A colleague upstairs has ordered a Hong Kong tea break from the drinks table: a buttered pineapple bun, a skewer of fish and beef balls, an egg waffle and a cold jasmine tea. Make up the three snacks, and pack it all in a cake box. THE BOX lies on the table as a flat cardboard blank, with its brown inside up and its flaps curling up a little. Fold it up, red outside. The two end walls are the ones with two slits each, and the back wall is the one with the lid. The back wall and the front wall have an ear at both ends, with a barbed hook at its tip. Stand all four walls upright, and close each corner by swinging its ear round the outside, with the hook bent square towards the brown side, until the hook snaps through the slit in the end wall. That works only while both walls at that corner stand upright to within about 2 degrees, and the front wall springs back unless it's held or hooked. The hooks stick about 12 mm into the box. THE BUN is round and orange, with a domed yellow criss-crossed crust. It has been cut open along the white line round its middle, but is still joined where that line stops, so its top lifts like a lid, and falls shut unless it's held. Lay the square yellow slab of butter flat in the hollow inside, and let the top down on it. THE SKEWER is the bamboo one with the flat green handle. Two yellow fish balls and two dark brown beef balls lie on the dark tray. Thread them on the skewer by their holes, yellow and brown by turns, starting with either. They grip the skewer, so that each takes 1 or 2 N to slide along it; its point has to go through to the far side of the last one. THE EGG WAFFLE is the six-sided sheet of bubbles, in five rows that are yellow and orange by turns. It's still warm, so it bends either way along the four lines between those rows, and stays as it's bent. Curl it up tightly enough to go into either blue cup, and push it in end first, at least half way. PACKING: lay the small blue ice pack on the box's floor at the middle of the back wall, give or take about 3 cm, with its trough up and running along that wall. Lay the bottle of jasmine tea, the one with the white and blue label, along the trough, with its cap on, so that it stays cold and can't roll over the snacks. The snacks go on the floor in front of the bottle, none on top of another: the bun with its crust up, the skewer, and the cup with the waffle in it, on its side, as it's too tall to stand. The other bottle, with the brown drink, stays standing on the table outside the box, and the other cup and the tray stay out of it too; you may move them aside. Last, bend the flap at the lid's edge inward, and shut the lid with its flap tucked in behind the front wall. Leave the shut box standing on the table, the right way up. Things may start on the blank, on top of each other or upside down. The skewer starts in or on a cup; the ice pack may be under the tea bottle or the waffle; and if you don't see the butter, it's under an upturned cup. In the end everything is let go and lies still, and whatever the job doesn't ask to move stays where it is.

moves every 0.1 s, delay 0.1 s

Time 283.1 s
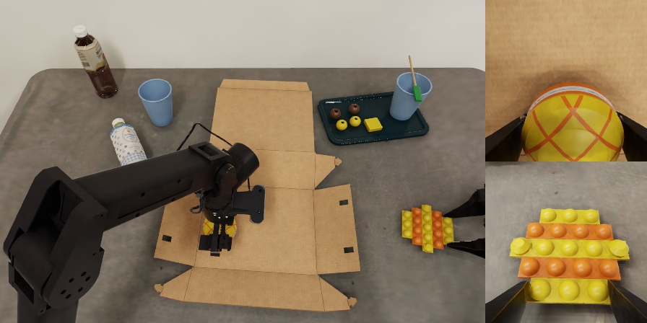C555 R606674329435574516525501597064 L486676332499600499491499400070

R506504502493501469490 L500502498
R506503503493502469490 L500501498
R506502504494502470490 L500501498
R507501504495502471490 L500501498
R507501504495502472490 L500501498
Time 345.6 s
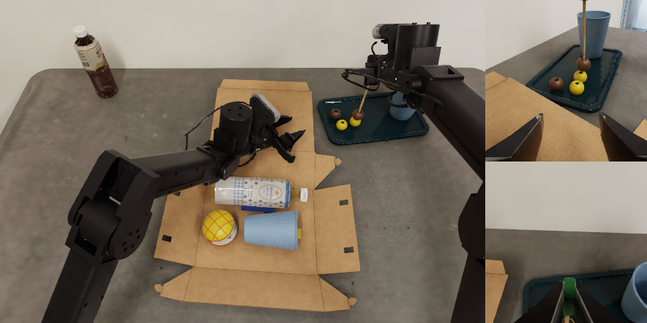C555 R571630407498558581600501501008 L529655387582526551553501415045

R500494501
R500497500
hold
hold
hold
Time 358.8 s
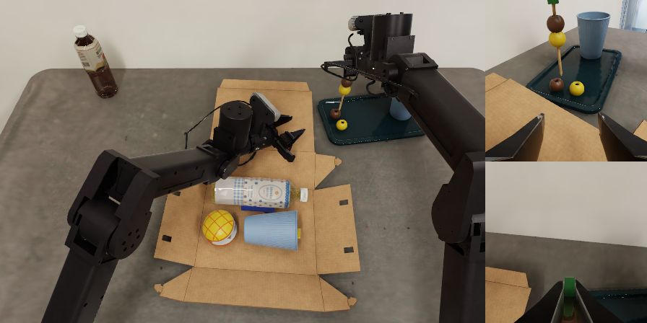C555 R560630414493558581600500508008 L529654387582526551552501415043

R496493502
R498494501
R500495501
R500497500
R500497500
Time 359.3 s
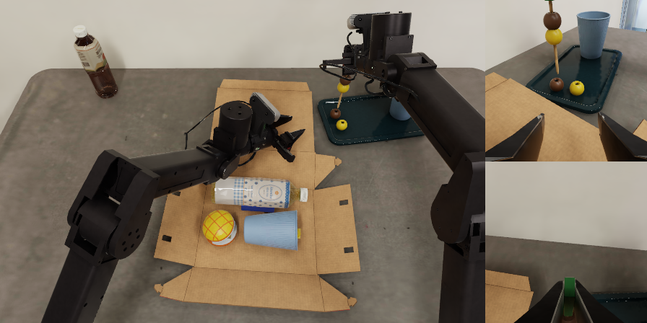C555 R559629415493556582600501508008 L529655387582526551553501415043

hold
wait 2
R500503501
R500505501
R499508502
R499511502
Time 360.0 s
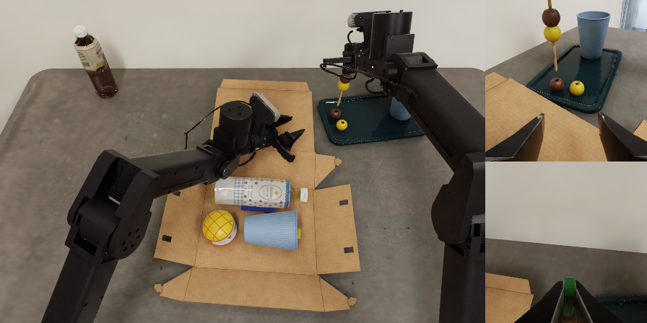C555 R559628415493555583600501508008 L529655387582526551553501415043

R499511502
R499511501
R499508500
R499507500
R499506500
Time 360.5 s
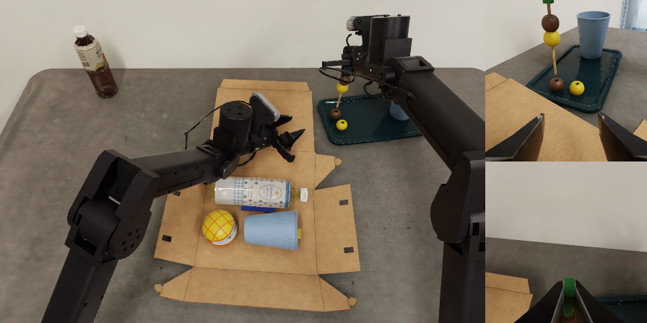C555 R559630416493555583600501508008 L529655387582526551553501415043

R499505500
R499505500
R499505500
R499505500
R499504500
hold
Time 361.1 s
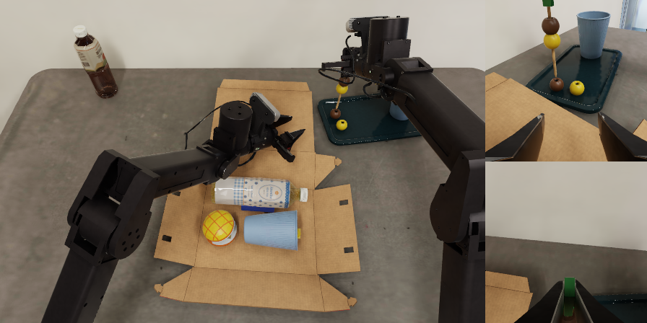C555 R559631416493555583600501508008 L529655387582526551553501415043

hold
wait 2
R500504500
R501508500
R501509500
R501507501
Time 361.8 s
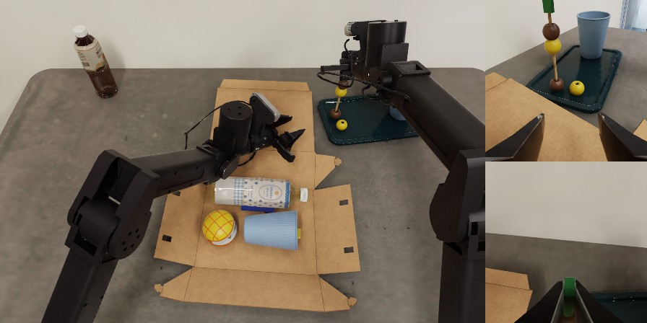C555 R559633416493556583600501508008 L529655387582526551553501415043

R501507501
R501509501
R501509501
R501507501
R501506500
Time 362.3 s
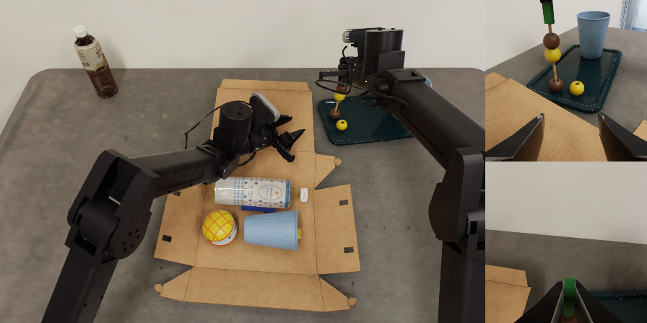C555 R559637416493555583600501508008 L529655387582526551552501415043

R501507499
R501506499
R501504499
R501504499
R501504499
R501504499
R501503499
R501503499
R501503499
R501503499
R501502499
hold
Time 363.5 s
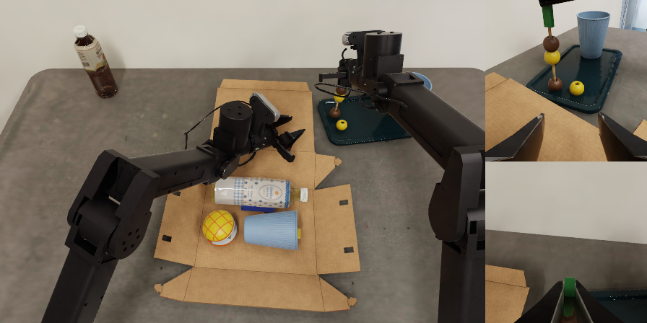C555 R559638416493555583600501508008 L529655387582526551552501415043

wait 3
R500486499
R500471499
R500460500
R500456502503499500493
R500471499
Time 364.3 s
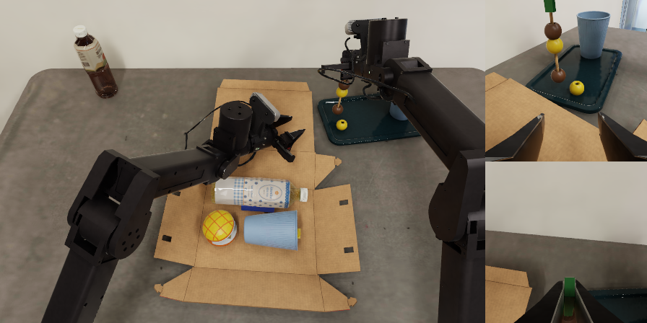C555 R559633415493558581600501508008 L529655387582526551552501415043

R501485496
R502493490502500500493
R503490486504500501493
R503485486506500501493
R503484488507500501493
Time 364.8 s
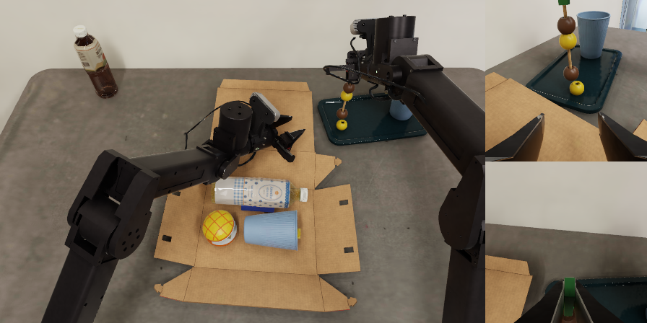C555 R561630409493560580600501508008 L529655387582526551552501415043

R502489492506500501493
R501491495505500501493
R500489500505500500493
R499486503506500501493
R499484504506500501493
